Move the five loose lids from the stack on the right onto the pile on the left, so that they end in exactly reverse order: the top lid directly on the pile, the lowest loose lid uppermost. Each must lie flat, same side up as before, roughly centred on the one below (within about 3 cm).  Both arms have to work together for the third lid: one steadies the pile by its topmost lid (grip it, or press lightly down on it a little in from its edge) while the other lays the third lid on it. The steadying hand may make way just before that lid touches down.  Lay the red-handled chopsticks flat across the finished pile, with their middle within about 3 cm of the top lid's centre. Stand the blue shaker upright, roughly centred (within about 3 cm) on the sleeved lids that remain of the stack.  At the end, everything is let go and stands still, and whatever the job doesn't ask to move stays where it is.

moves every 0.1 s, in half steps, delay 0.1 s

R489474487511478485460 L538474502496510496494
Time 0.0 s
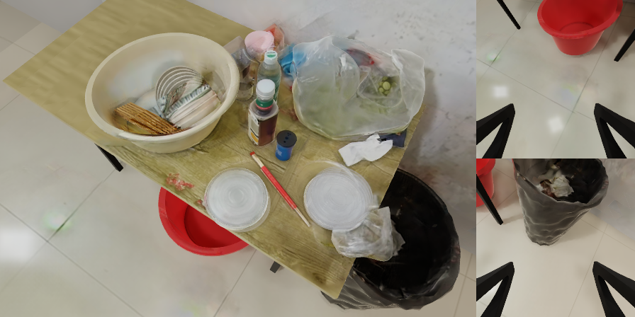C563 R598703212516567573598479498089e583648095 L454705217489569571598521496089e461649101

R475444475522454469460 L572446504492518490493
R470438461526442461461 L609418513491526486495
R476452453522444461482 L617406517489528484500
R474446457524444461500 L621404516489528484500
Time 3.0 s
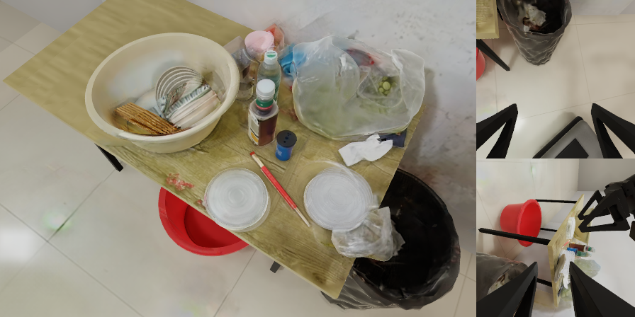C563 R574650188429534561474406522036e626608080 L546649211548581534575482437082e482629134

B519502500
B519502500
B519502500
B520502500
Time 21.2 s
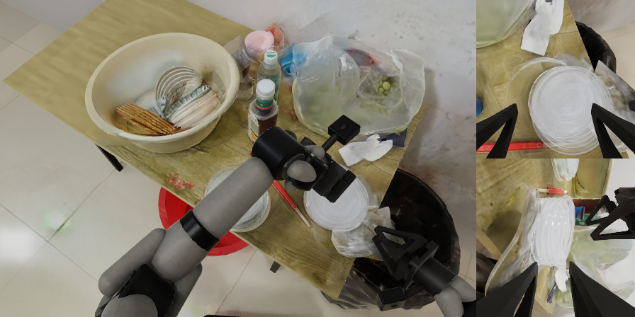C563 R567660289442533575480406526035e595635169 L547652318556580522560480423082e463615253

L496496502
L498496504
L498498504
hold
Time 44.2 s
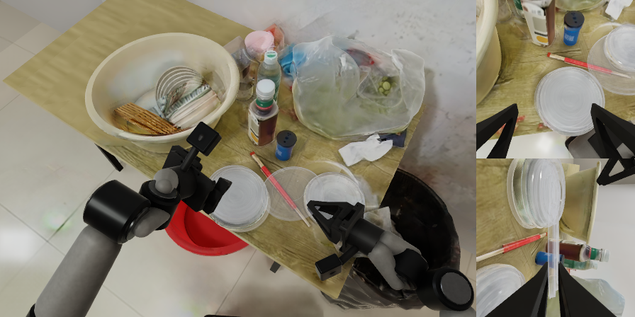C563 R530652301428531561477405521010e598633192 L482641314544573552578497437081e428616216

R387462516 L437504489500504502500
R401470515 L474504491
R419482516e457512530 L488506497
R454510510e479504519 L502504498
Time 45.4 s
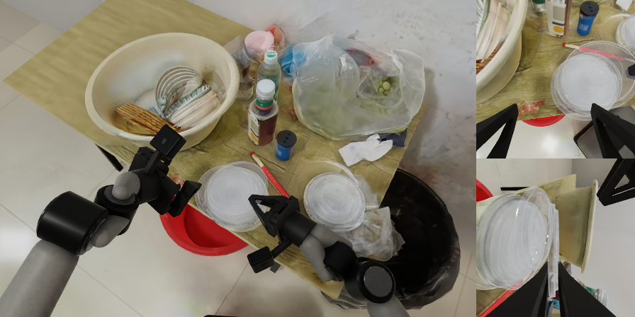C563 R503652304427530562477405520010e584639199 L470641312544573553577499436081e422610209

R500494500
R500494500
R500496500
R500496500
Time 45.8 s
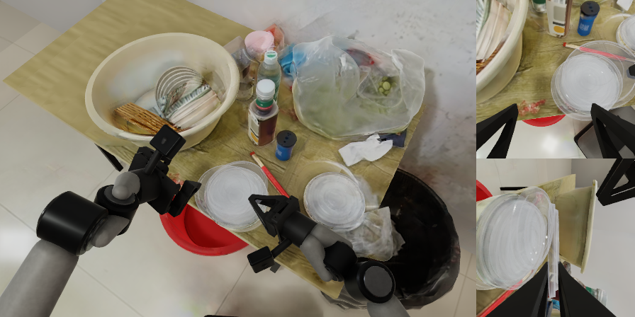C563 R503652304427530562477405520010e584639199 L470641313544573553577499436081e421610209

R500496500
hold
hold
R500496500
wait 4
R500490500 L498518500500504500460
R500482500 L498538502500508500460
R504482500 L494564498498512502460
R508488500 L492576498498514502460
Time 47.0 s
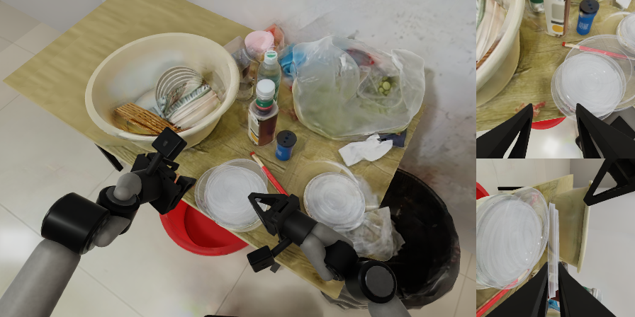C563 R502649304427529562478404518010e584639199 L470646313547572552575500434040e421609209

R514498499 L492570496498510502469
R520504501 L494558498500504502486
R516506501 L500540500
R508504500 L500534498e502500502
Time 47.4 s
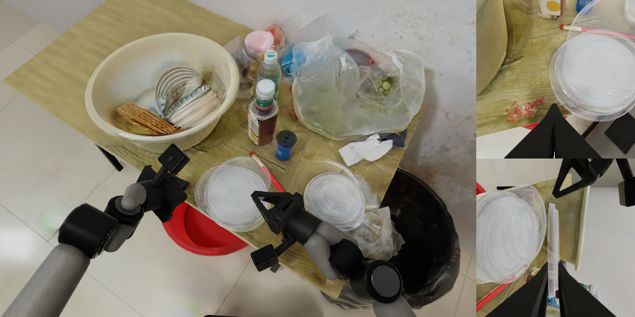C563 R504648304427529562478404519010e585639199 L469659313549572549571500430000e421609208

R504502498 L506516500e500496504
R504502498 L508504502
R504504500 L516490505
R502504500 L524490505
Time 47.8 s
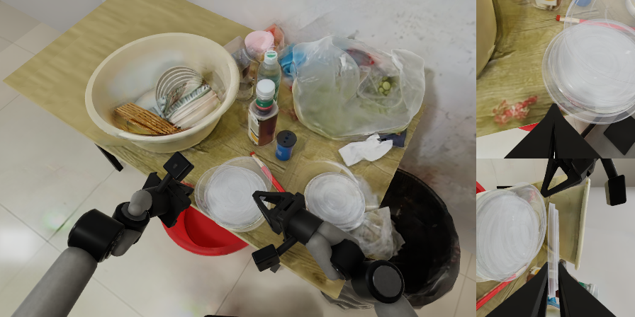C563 R505648305427529562478404519010e585639199 L471663312549572548571499430000e421610209

L530496501
L532492502
L526488505
Re510492504 L524488503
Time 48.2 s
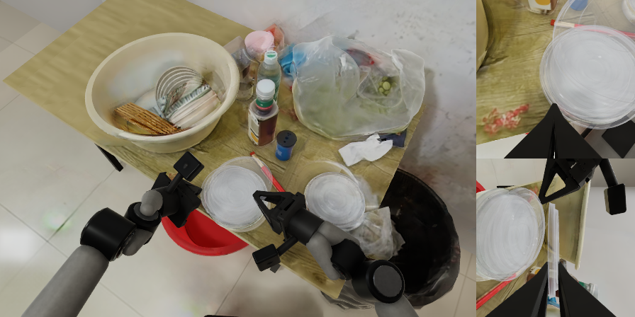C563 R505648305427529562478404519010e586639199 L476664312549573548571498430000e422611210

Re510492504 L504474504
L484458505
R488496501 L470424503502496502500e476460499
R480498499 L472406495498494500500e474458497
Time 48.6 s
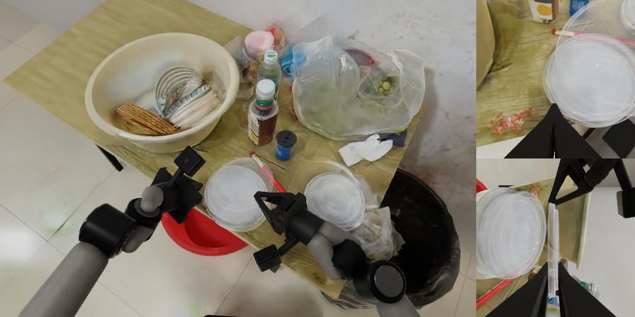C563 R505648304427530562477405519010e586638199 L476658314548572550572500431000e422610211

R482504501 L476414493498490502500
R488508505 L476432493500486502500
R494506504 L491468488498492500500
R496498502 L504494490
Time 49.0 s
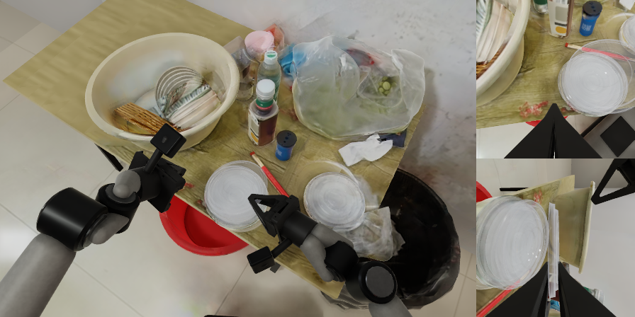C563 R502651304427530561477405520010e585639199 L470641314543572554577501437000e419605210

R498492502 L504502494
R498494502 L506502496
R498494502 L504500496
R498492502 L504498498
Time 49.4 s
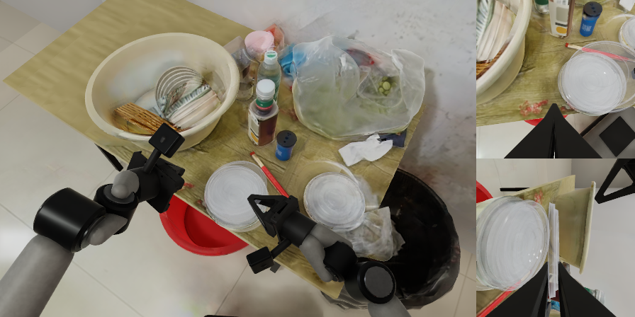C563 R502651304427530561477405520010e585639199 L469641313543572554578500437000e419606210

R500494502
R500494502
R500496502
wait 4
R500500500500500500528 L500498500500500500540
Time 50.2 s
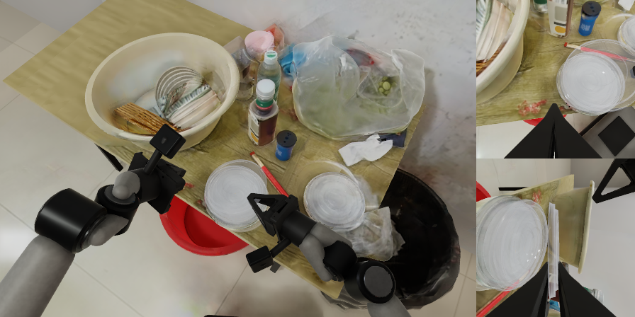C563 R502650304427529562478404519010e585639200 L470641313543573553578500437000e419606210

R502502500500500500528 L500498500500500500540
R510524494489500486522 L530504501498500498540
R518544489477500473500 L560510503494500498540
R531530475483500481500 L586508508494502498540e525508555
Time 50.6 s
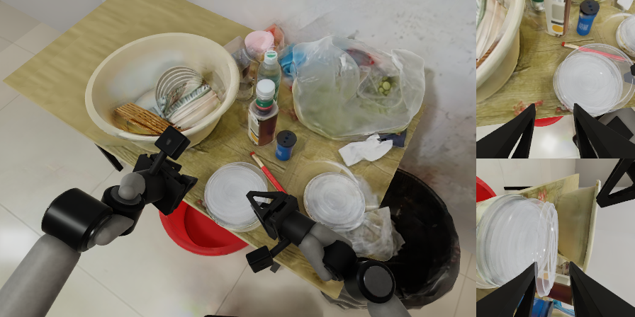C563 R503654304429537560472407524036e586638199 L474644312544574551577497437049e421607212

R540502464496500494500 L591496520498500500526e535514562
R566492463 L591498522496500500509
R582494462 L593502522496500498500
R609502473500498500500e589446468 L595504522496500498500
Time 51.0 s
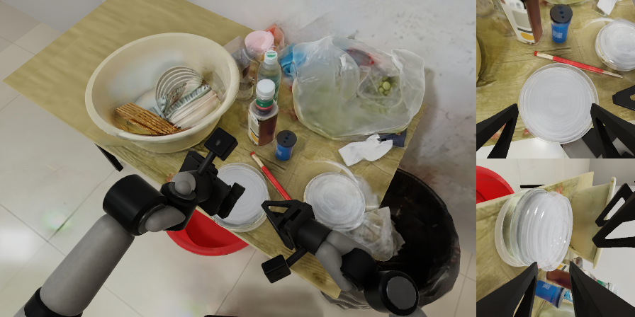C563 R513654299432543560467410528036e594635195 L494646312546576546576493436081e428612223

R621516476e593434476 L599506517494500498500
R635532482498498498500 L601506515494500498500
R631534480 L601506517494500498500
R633536478498498500500 L601510515494500498500
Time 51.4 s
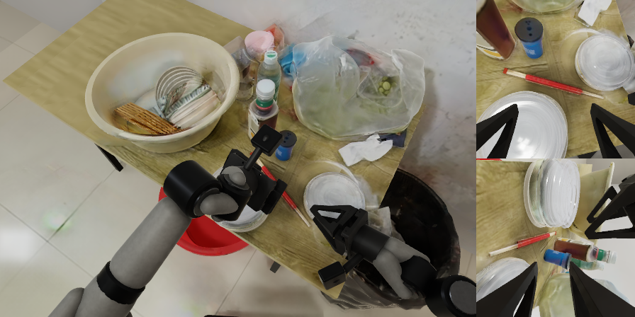C563 R538654297431540560469408525036e609624190 L515649314547578541575488435081e444620233

R633532480 L601510515494500498500
R623540482 L599510513492500498500e601524529
R611542485 L595508512492500498500e601520523
R569548487 L584506506494500494500
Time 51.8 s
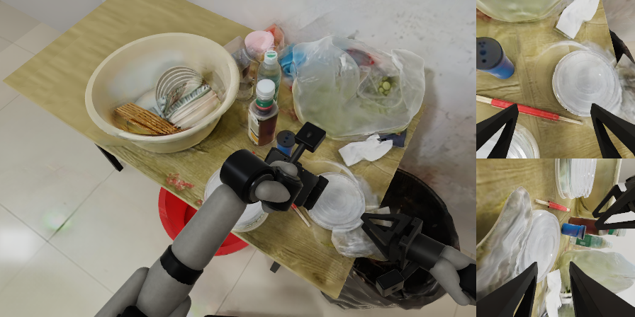C563 R564661295430539560470408525036e617615188 L534652317548580537575485436081e461624240

R534554492 L566510501494502496500
R504532494 L528508505
L504502506e516502499
R500488506 L494498508e508502498
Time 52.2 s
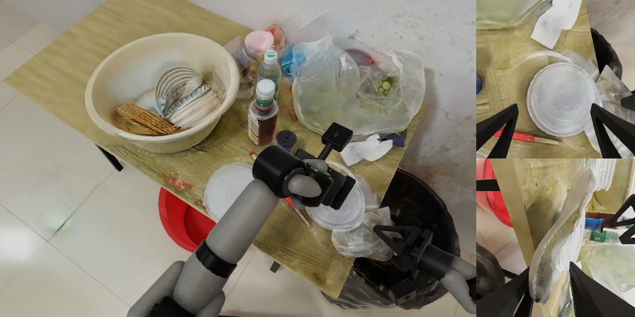C563 R571671292431541560469409527036e617616189 L545654316550580533574480436081e471625243

R500490502
R500494500
hold
R498496498
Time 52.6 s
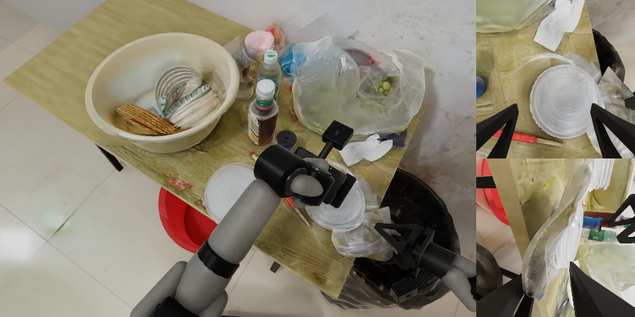C563 R572670293431541560469409527036e617616189 L545654317549580533574481436081e472626243

hold
hold
hold
hold
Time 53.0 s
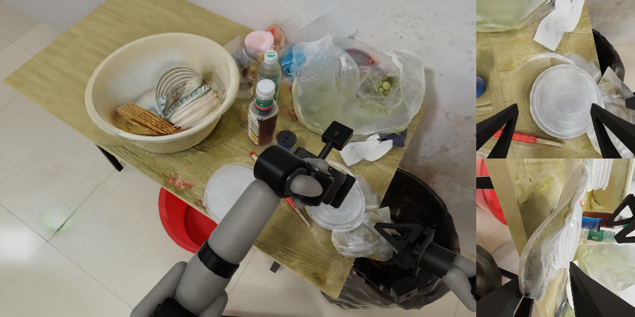C563 R572669293431541560469409526036e617616189 L545654317550580533574481436081e472626242

hold
R490500509502500502500 L500532500
R483504517 L500568500
R479506519 L496584494498500504500
R485508517 L496572494e501512482
R487508515 L504532496e511512485
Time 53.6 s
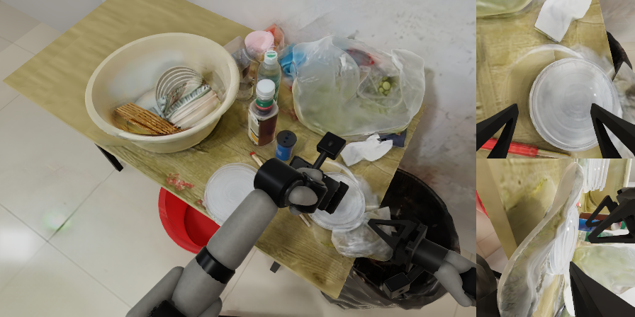C563 R568669295430539560471408525036e615618191 L545666317549581534575482436081e470627241

R489510513 L512508491
R494508508 L521496485
R500506504 L527494481
R502508500e492508496 L535494472
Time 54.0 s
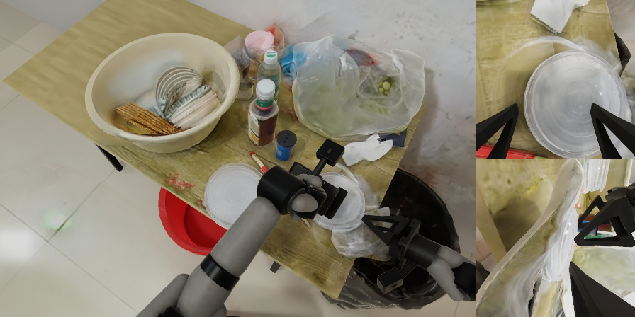C563 R566669297430538560471408525036e614620193 L546669316549581533575481436081e472629238

R502508500e492508496 L536494468e537520474
R504506500 L529494474e537518474
R506508500 L529494478
R504506498 L517494489
